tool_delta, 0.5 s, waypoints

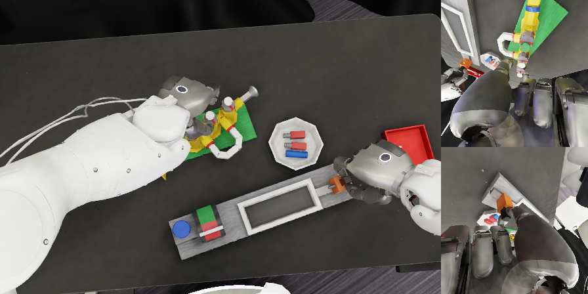R 259 866 149, -16 98 -6, 34 0 -94, 12, tips -46 -88 195, -44 -107 194, -28 -76 99, -8 -78 92, 10 -84 81. L -24 828 282, 17 99 3, 7 -4 100, 42, tips -47 74 201, -45 125 201, -19 77 101, 2 79 94, 19 86 84. Camera 956, 0 97 25, 100 0 0

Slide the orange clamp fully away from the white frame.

R501501500500500500517t497507503i498495502 L500500500500500500502t500500500i500500500
